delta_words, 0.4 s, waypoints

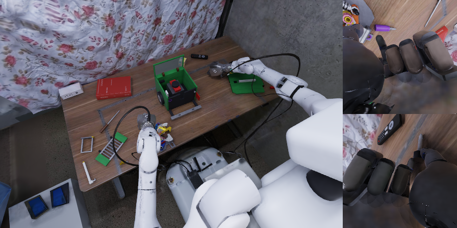R 319 940 957, 5 45 89, 100 -7 -2, 18, tips -60 -148 230, -61 -177 229, -25 -142 141, -5 -144 132, 11 -151 128. L -109 832 393, -15 99 -6, -50 -2 87, 27, tips -70 146 215, -70 184 219, -35 149 126, -22 154 116, -3 163 109. Camera 963, 0 86 51, 100 0 0

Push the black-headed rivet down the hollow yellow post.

R left 1 up 27 near 7 tipaway 0 close 18l500500500 L right 0 tipaway 0 open 3t500501500i500499500
